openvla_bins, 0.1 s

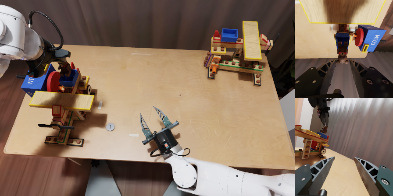R 3 55 749, -49 -82 30, 85 -52 -1, 53. L -302 -136 678, 4 2 100, -100 -7 4, 35. Camera 829, 0 -47 -88

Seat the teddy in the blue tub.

128 128 128 128 128 128 170 128 130 131 124 127 127 0
